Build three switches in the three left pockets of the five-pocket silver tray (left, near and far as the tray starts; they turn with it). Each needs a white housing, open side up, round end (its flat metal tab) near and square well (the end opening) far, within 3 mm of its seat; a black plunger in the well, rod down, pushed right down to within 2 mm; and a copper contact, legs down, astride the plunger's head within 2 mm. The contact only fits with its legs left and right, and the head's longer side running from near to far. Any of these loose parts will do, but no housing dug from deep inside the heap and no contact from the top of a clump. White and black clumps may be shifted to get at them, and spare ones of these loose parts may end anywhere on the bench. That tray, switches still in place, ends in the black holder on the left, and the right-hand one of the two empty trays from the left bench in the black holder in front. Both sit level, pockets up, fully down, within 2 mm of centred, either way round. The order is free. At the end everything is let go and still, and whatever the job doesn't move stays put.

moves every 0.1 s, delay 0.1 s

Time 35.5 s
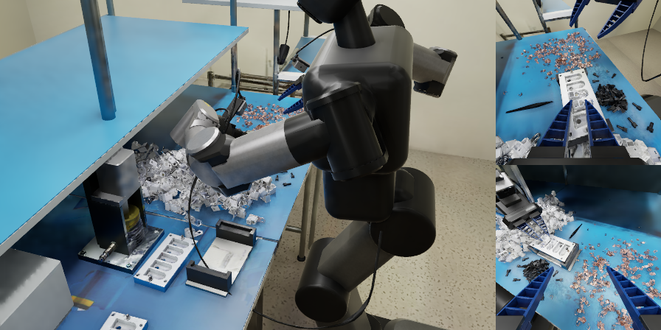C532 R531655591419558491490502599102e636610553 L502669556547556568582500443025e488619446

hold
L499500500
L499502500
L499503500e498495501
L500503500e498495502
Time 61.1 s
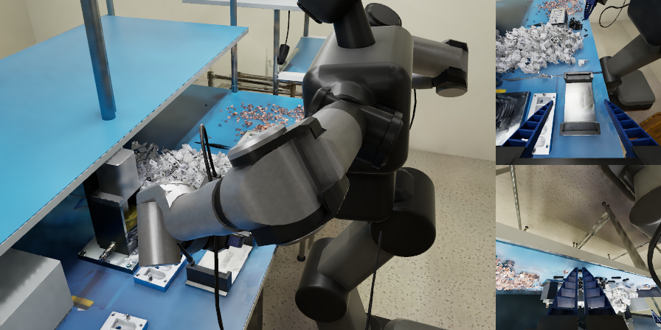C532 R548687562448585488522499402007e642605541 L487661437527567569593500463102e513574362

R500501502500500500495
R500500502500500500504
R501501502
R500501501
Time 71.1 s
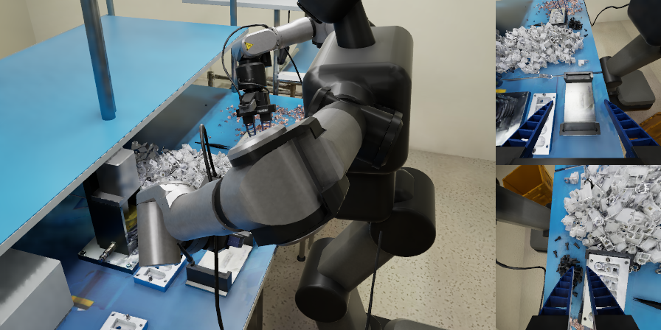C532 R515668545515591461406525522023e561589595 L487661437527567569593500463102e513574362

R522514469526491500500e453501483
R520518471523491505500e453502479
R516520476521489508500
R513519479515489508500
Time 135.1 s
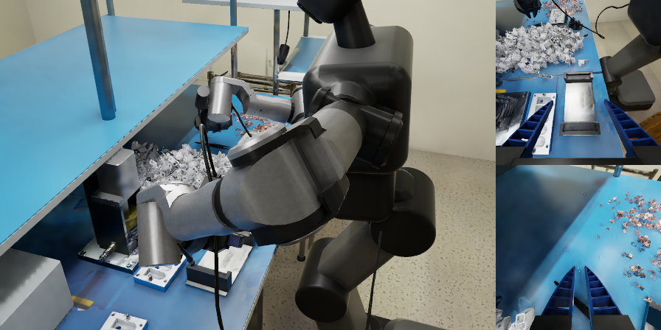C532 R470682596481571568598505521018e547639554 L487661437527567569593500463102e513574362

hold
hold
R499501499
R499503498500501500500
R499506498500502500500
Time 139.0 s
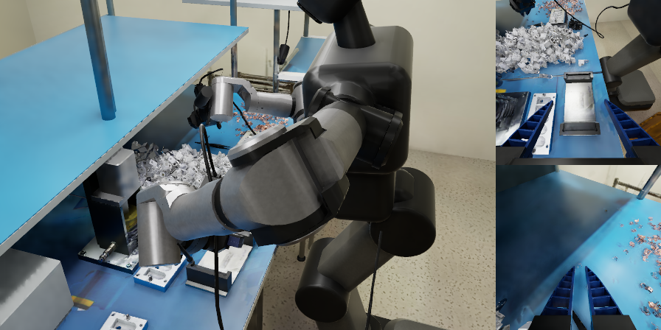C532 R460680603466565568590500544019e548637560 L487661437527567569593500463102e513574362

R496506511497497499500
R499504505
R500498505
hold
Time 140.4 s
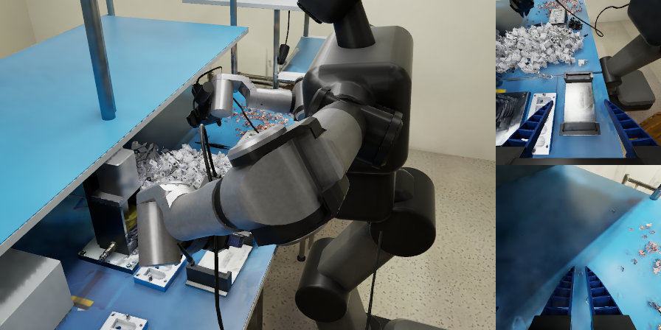C532 R458682607463567565587501549019e549635563 L487661437527567569593500463102e513574362

R503511500
R502510500500499499500
R502508499
R502507499
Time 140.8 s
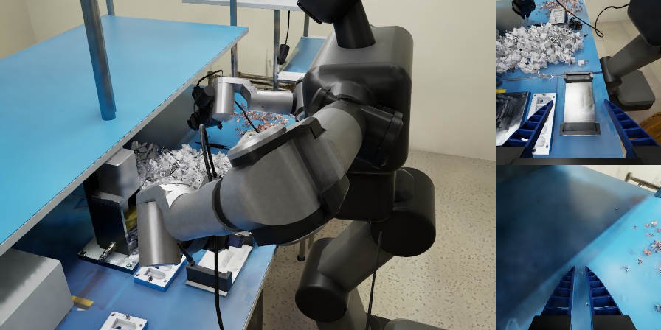C532 R458685607462567564587501550019e549636562 L487661437527567569593500463102e513574362

R502505499
R502504499
R501503499
R501503499
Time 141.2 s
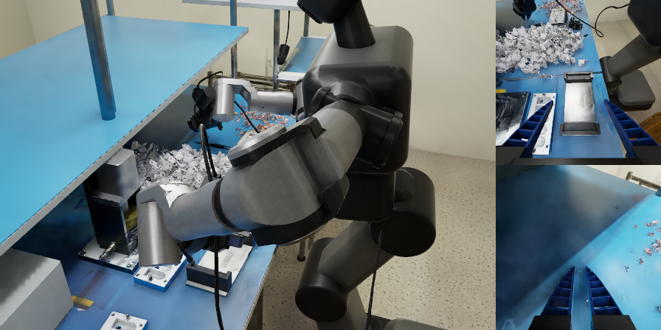C532 R458686607463567564587500550019e550636562 L487661437527567569593500463102e513574362

R501503499500499500494
R501502499500499500494
R502502499500500500491
R501502499500500500492
R501502499500500499494
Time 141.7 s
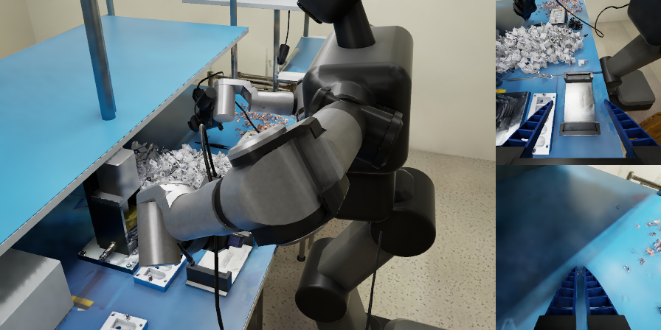C532 R458686607462567564586501551009e550636562 L487661437527567569593500463102e513574362

R501502499500500499495
R501502499500500500495
R501502499500500500495
R501502499500500499504
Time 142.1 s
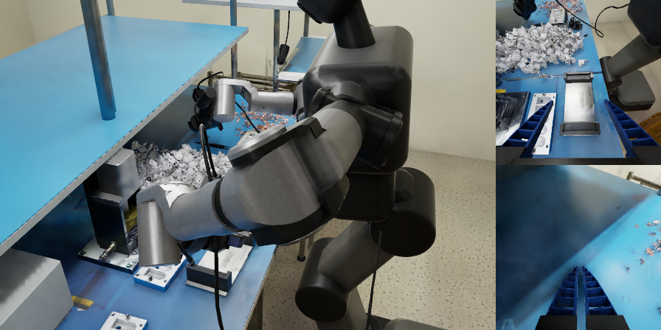C532 R458686607462567564586501551009e550636562 L487661437527567569593500463102e513574362

R501502499
R501502499
R501502498
R501502498
R501502499
R501501499
R501501499
R501502499
R501502499
R501501499
R501501499
R501502499
R501502499
R501501499
R501501499
R501502499
R501502499
R501501499
R501501499
R501502499
R501502499
R501502499
R501502499
R501501499
R501499499
R501497499
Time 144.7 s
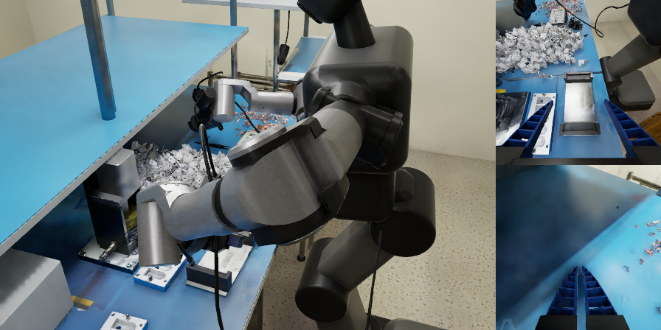C532 R458686607462567564586500551009e550636562 L487661437527567569593500463102e513574362

R500494500
R500491501
R500487501
R499485501
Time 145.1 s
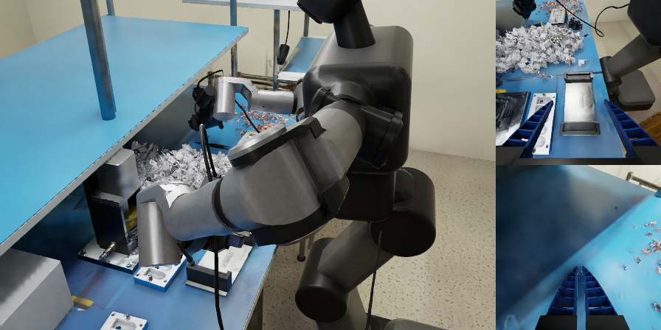C532 R459684606463567564586500551009e551636563 L487661437527567569593500463102e513574362

R507485501504498503500
R516486501507497506500
R532490499510494507500
R540488497511491509500
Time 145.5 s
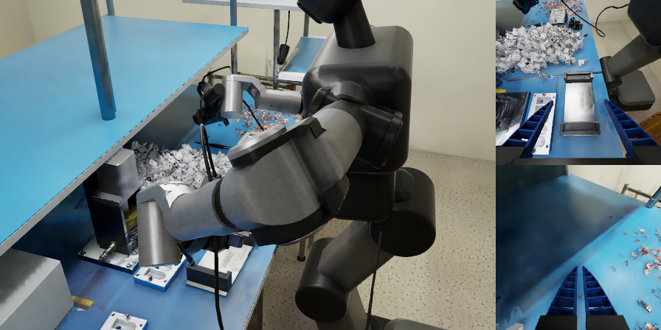C532 R463678606456560567584501554009e559637565 L487661437527567569593500463102e513574362

R550489494510489508500
R556488493509487508500
R560492490507486505500
R563496488505487502500e585469498
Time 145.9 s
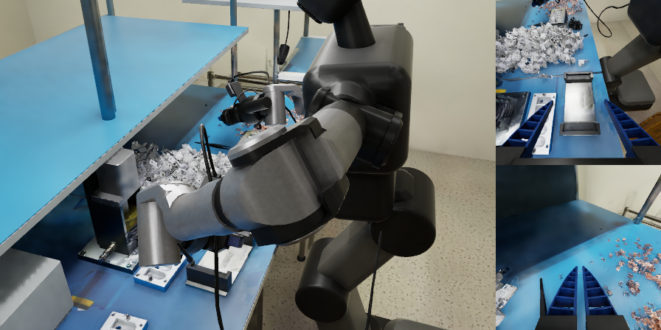C532 R482671604438543565573504568009e590635569 L487661437527567569593500463102e513574362

R562500485503487499500e577460494
R564505483501487495500
R562509480500487492500
R561513477499487490500
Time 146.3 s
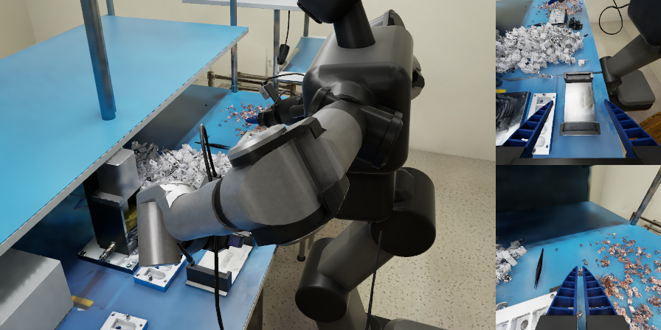C532 R506671596426542553558501581009e619618568 L487661437527567569593500463102e513574362

R559516474497486488500
R559518473495486487500
R550517475495488488500
R542517478495490488500
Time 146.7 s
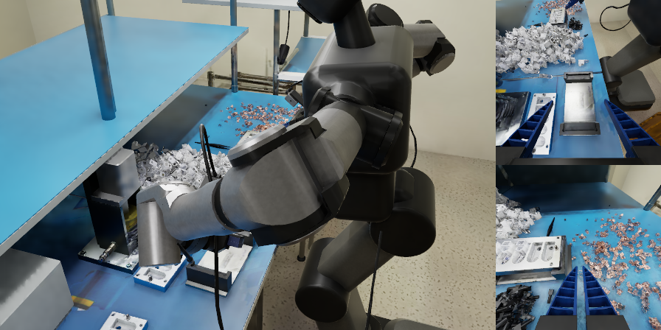C532 R528678585425556534540498592009e634596565 L487661437527567569593500463102e513574362

R530513482495492491500
R523510487496494493500
R512510495498497496500
R504510500
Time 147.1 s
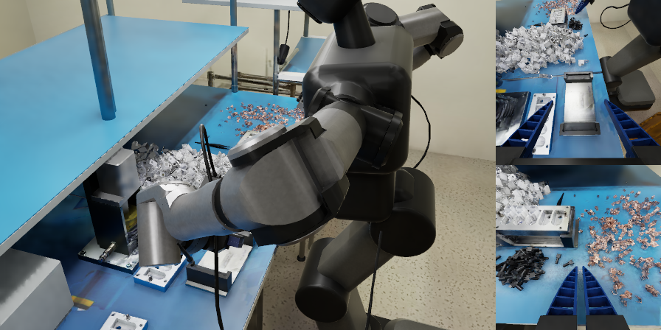C532 R540683578429566523531500595009e636586565 L487661437527567569593500463102e513574362

R500507500
R499504500
R499502500
R499502500
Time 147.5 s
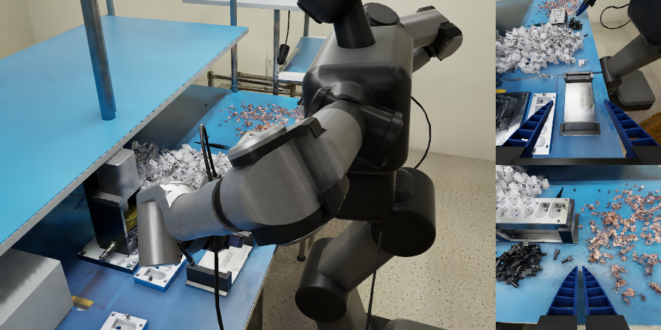C532 R540686578429567522530500595009e635587565 L487661437527567569593500463102e513574362

hold
hold
hold
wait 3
R500500500500500500514
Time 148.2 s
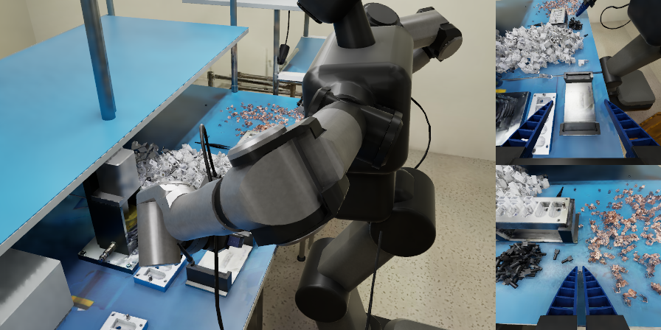C532 R540686578429567522530500595009e635588565 L487661437527567569593500463102e513574362

R500500500500500500507
hold
hold
hold
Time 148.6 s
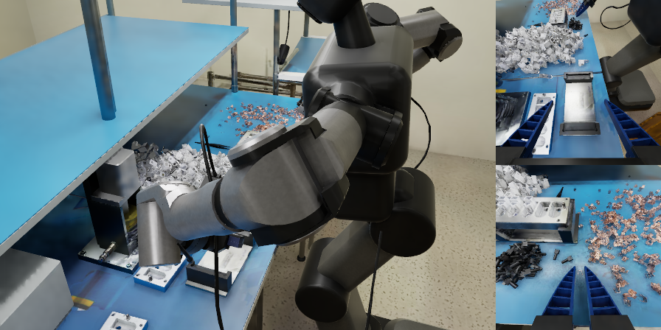C532 R540686578429567522530500595016e635588565 L487661437527567569593500463102e513574362

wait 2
R500499500
hold
R500497500
R500495500
R500491500
R500489500
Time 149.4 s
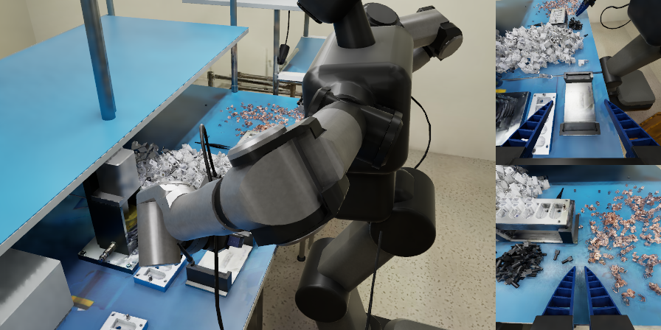C532 R540685578429567522530500595016e635586565 L487661437527567569593500463102e513574362

R497490496495496500500
R494491491490492500500
R495493492486489497500
R495495493482487493500
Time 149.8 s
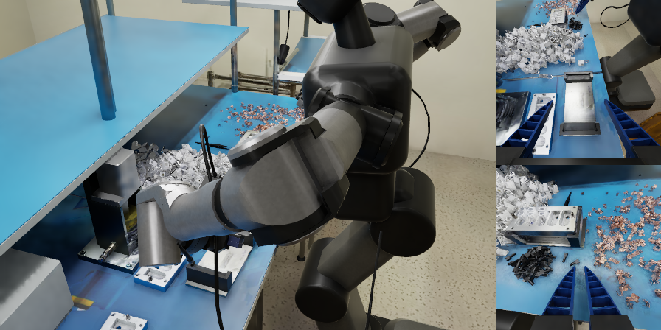C532 R538681575428569509523512597016e631579570 L487661437527567569593500463102e513574362

R496498497483488486500
R497500500485489481500
R498501498488490476500
R500502501492492472500
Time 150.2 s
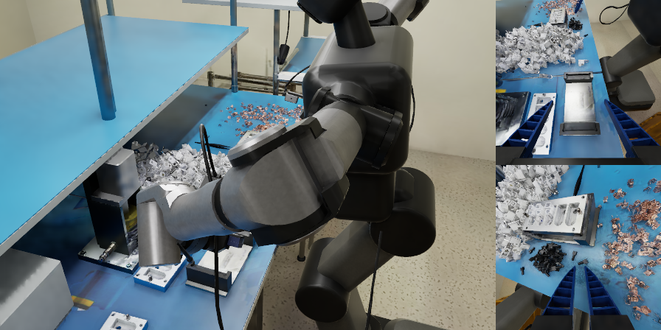C532 R537680573444581481514532594016e612565585 L487661437527567569593500463102e513574362

R503504497495494466500e444490518
R504505497498496459500e448508519
R505506504505499455500e448520520
R505506515514501453500e442529520
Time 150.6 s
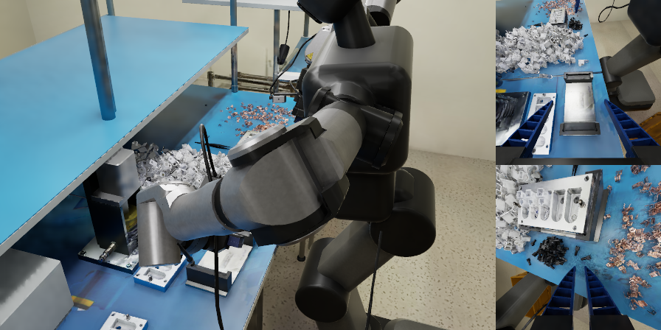C532 R538679570470590469516536592016e595560591 L487661437527567569593500463102e513574362

R503506526521503458500e443531517
R498504531525504466500e444530513
R492501527522503478500e455522507
R490500514513500490500e470514503
